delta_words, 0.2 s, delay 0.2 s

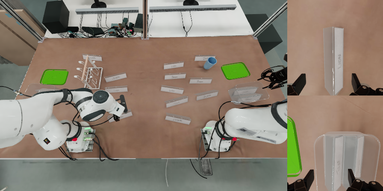R 908 786 388, -15 99 -1, 17 1 -99, 69. L -208 831 176, -1 100 0, 30 0 -95, 89. Camera 936, -1 94 35, 100 1 0

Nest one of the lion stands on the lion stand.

R left 85 up 13 near 15 ccw 1 tipright 3 open 1 L tipaway 0
